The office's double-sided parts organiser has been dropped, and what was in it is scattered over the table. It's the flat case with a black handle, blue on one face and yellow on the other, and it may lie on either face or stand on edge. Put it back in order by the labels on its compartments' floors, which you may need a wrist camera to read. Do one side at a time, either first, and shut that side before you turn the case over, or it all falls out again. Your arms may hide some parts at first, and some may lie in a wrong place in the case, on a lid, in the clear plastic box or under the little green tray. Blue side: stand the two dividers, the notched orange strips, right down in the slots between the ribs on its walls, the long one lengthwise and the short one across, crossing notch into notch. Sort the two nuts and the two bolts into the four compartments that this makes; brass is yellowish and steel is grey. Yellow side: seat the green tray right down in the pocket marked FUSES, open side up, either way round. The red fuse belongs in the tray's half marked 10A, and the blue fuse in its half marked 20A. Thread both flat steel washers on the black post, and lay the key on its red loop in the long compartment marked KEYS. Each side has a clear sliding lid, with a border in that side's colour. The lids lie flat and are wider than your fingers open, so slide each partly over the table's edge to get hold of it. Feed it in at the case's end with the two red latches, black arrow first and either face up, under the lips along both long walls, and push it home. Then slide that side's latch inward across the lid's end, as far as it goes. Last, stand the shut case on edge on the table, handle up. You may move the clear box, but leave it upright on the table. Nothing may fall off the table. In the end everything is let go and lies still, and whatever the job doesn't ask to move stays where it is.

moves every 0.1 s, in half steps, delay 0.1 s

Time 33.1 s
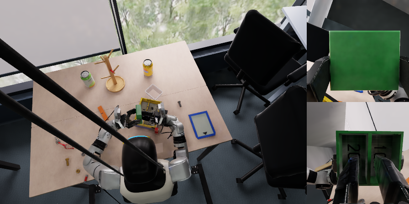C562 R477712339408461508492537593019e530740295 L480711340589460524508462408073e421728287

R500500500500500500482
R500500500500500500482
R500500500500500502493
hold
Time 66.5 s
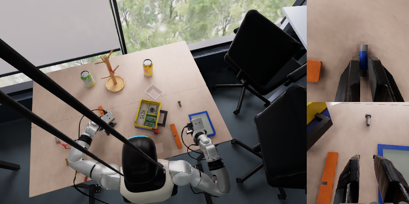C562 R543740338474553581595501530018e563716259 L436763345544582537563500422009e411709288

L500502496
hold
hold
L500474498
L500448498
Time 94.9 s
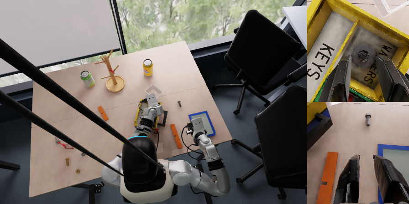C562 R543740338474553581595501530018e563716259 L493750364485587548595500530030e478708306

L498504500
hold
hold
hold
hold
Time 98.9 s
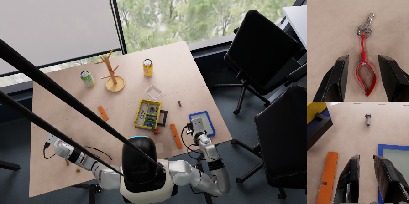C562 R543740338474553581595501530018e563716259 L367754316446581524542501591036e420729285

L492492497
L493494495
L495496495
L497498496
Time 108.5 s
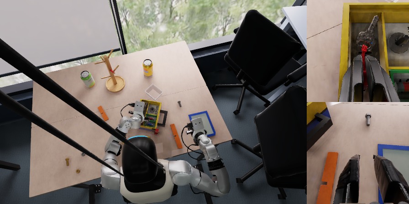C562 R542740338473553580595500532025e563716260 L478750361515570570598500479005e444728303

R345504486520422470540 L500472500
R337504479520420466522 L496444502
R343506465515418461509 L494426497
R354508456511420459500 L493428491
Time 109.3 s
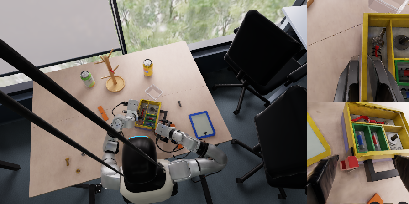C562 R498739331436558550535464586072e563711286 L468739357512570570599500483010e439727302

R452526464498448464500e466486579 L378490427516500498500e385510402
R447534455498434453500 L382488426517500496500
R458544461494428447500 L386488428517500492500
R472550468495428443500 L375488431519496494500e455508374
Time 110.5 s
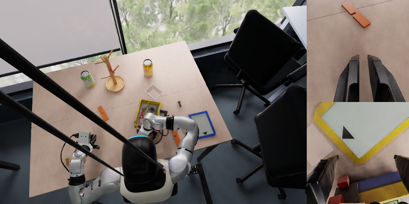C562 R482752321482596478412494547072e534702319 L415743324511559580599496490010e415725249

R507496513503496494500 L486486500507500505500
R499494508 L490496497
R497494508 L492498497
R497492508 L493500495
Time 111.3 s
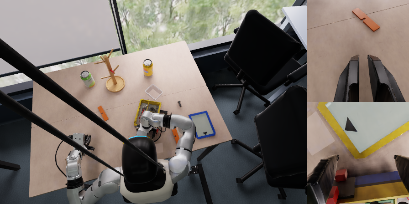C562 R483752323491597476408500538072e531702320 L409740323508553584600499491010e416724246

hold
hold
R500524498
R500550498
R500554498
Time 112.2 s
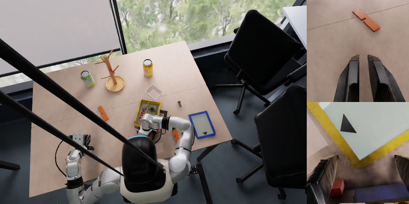C562 R483761323491597477407500538072e529706319 L409740323508553584600499491010e416724246

R502512498
R501504494
R501502494
R501502494
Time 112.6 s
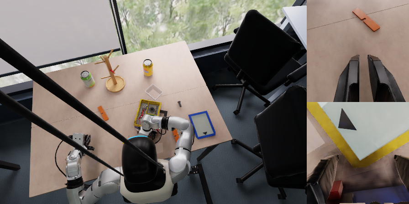C562 R483763324491597478407500537072e529706320 L409740323508553584600499491010e416724246

R500502496
R500502496
hold
hold
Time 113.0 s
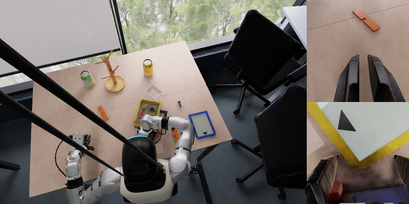C562 R483763324491597478407500538072e529706320 L409740323508553584600499491010e416724246

hold
R497502492
R492502485
R488502478
R487502474
R486502468
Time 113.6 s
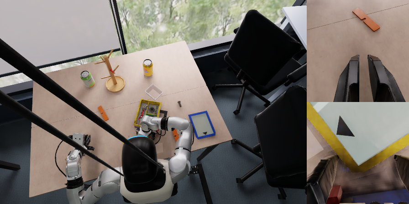C562 R482763322491597478408500539072e528706320 L409740323508554584600499491010e416724246

R480502461
R479502457
R479502457
R481502457
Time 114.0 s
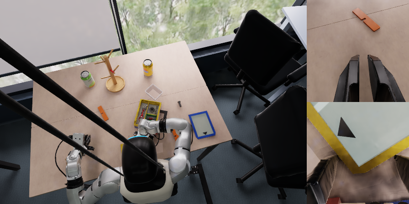C562 R479763317491597478408500539072e526706320 L409740323508554584600499491010e416724246

R481502457
R483502458
R481502457
R481502457
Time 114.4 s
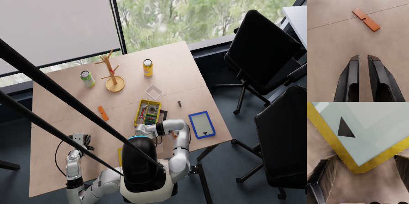C562 R475763311491597478408500539072e523707320 L409740323508554584600499491010e416723246

R481502457
R486502462
R488502468
R494502479
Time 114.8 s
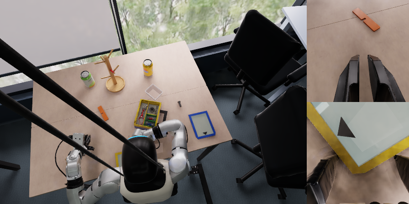C562 R472763305491597478408500539072e519708320 L409740323508554584600499491010e416723246

R498502486
R501492492
R502484496
R504472500
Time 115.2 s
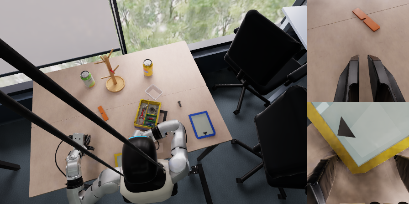C562 R472763304491597478408500539072e519708320 L409740323508554584600499491010e416723246

R501462506
R497470506
R496482502
R496490500
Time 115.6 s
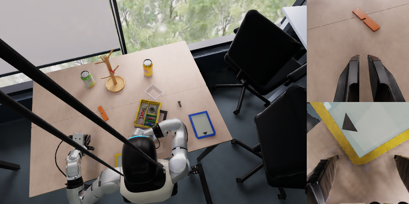C562 R473759304492597477408501539072e520706320 L409740323508554584600499491010e416723246

R496492500
R494494501
R494494501
R496496502
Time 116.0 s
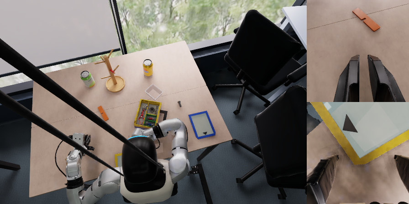C562 R473759304491597477408501539072e520706320 L409740323508554584600499491010e416723246

R498496502
hold
hold
hold
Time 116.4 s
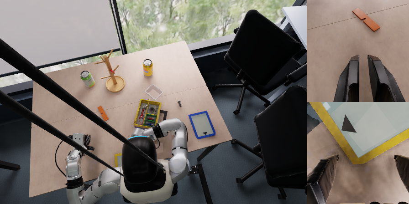C562 R472758304491597477408500538072e520705321 L409740323508554584600499491010e416723245

hold
R507486507502496500460 L529522461489508473516
R514470514502492500460 L558542422480518445516
R548454540506474499471 L579544393475520426510
R575450561509460495490 L586530387477520423500
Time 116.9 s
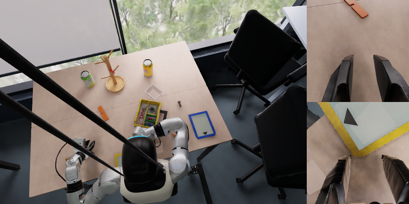C562 R475755307491597479407499536036e523703320 L414745314523558578597480486025e418722240

R594446576515452496500 L588516384477516423500
R592444575517448496500 L589510382477514423500
R593446584521454496500e564442471 L587508381475508421500
R592448588525460497500e552446468 L587512379473504418500
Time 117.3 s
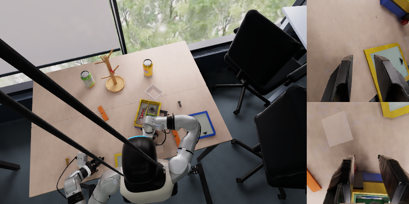C562 R490745320499599486401500511030e536695318 L429750293555552566577437486026e426717229

R589472597525484497500 L582522383473492418500
R584494603524502499500 L578532386473484418500
R567526615529530497500 L573546408481468421500
R558550620529550495500 L569556426487456426500
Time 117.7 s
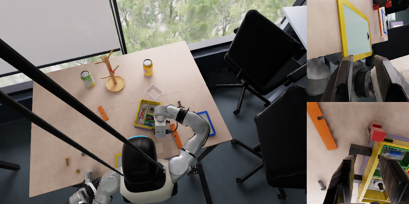C562 R505740337500600502400500503030e543689314 L442754273571530563539408500026e434714222

R535544581519540496500 L563554477503444438500
R523522545510524497500 L558546521518438448500e569556510
R512504514504508498500e498490500 L539524527516458468500e543536509
R507504505e498490500 L521508511506480483500
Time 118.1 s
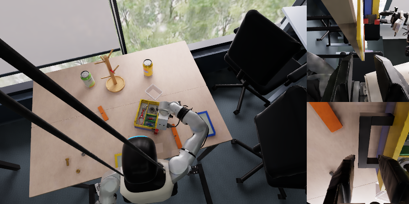C562 R510745349502599512402500521030e542692315 L452762271554504584505400502026e445721222

R506504503 L510502497499496494500
R506506501 L508500497
L508500497
L508500497
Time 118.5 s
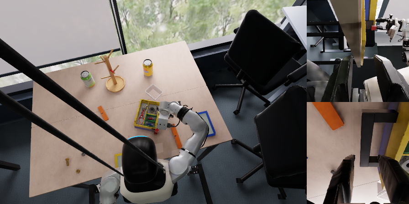C562 R511746349504599513402501522030e542691315 L453763272550501587501400500026e447723223

L506500497
L504500498
hold
hold
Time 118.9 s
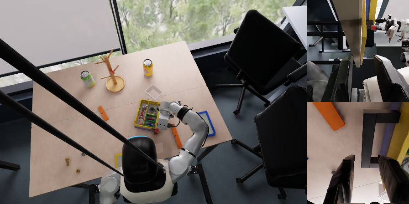C562 R511746349504599513402501522030e542691315 L454763272550501587500400501026e447723223

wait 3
L510500517
L518500532
L525498543
L525498545
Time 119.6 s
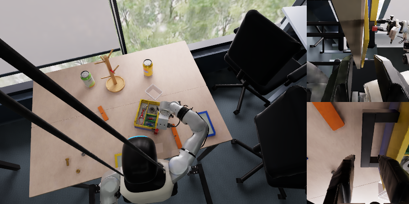C562 R511746349504599513402501522030e542691315 L455763275549502587500400502026e448723223

L517496530
L508496515
L501498506
L502498504
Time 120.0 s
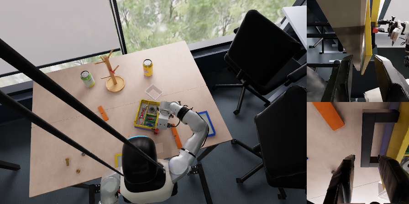C562 R511746349504599513402501522030e542691315 L458763279549502587500400502026e450724223

L502498504
hold
L500498502502502500474
L500498502502500500474
L500500500500500500487
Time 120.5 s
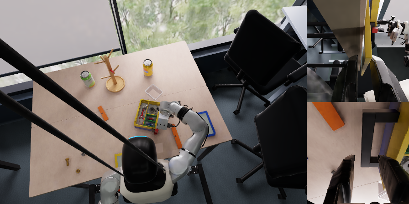C562 R511746349504599513402501522030e542691315 L458763279549501587500400501009e450725224

hold
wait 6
L500472502502500502498
L498444504503500504498
L487418525522496515498
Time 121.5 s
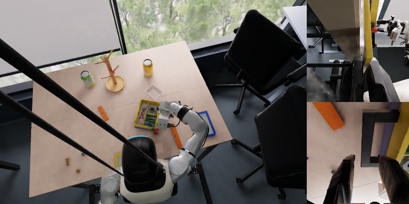C562 R511746349504599513402501522030e542691315 L458762279550503587501400503004e450724223

L476404548546494524498
L470388563563494542498
L468376563570494557498
L477370558573496567498
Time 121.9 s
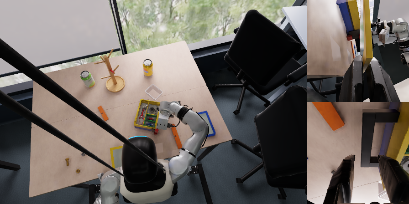C562 R511746349504599513402501522030e542691315 L455747286548493587519404482004e452721221

L486376547570500573498
L496394536561502582498
L501412528554504587498
L501436526543504592498
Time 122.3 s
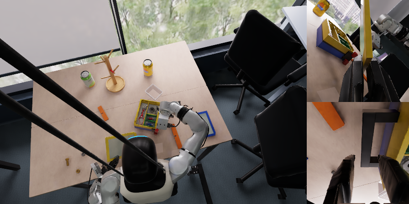C562 R511746349504599513402501522030e542691315 L452729294553484583556432452004e451722222

L499450526537504595498
L490470531531498598498e453498504
L482480534527494598498e443488503
L469488543529490596498
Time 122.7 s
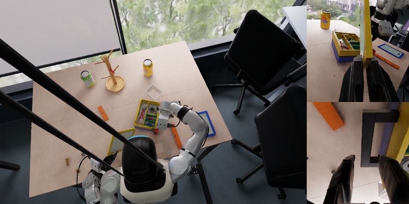C562 R511746349504599513402501522030e542691315 L450723299558502581580481443004e445722223

L460488548531488594498
L455486559537486593498e435496524
L458482563541488594498
L469476571550492589498
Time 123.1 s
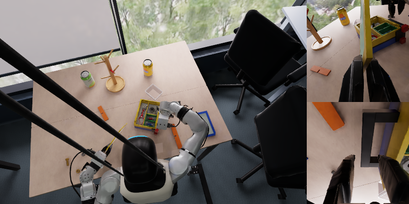C562 R511746349504599513402501522030e542691315 L443722308547519586579535450004e434720225

L479478572554494585498
L506484569559506578498
L529490564563516576498
L565514542562536568498
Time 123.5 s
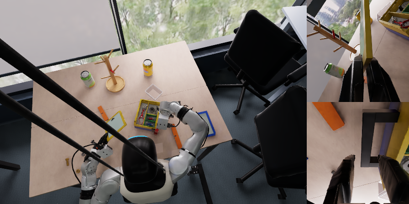C562 R511746349504599513402501522030e542691315 L441719321538510592551580470004e427727235

L590534521559548561498
L605568482548566550498
L606590456541578541498e490518549
L576590441523572529498
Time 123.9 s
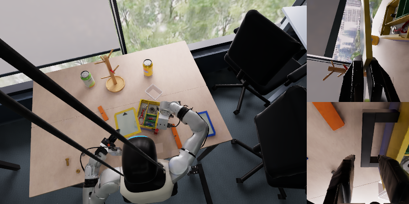C562 R511746349504599513402501522030e542691315 L454726324561498579515599491004e425733244

L548576437510560517498
L523560440501546510498
L517554446501542508498
L510532465502528504498
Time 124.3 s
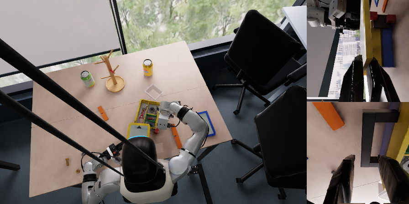C562 R511746349504599513402501522030e542691315 L463741313584503554501600493004e423734249

L504512484502514500498
L500492500504504498498
L499488506506502499498
L499486508506500497498
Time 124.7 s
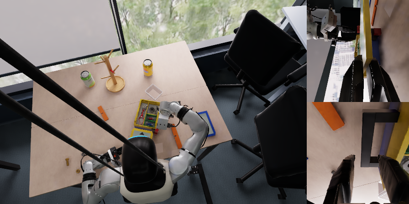C562 R511746349504599513402501522030e542691315 L464745309589506546498600491004e423734250

L499486508506500497498
L497488506
L498492504
L500494502
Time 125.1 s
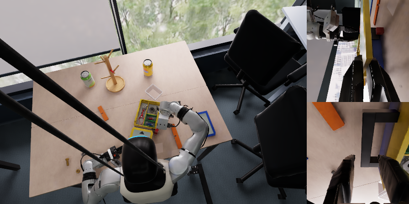C562 R511746349504599513402501522030e542691315 L464744310589505546498600494004e423735251

L500496500
hold
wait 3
R498520502
R498542504
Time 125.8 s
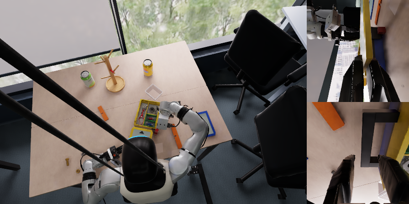C562 R511746349503599513402500522030e542692315 L464743310589503546499600494004e423735251

R502552504
R505550505
R504544502
R502542500
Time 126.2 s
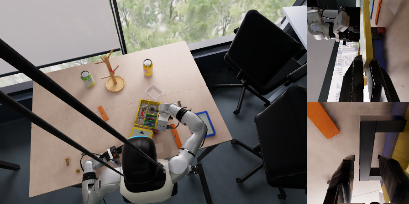C562 R510754349502599512403499523030e541695316 L464743310589503546499600494004e423735251

R504528500
R504514502
R504506502
R502506500
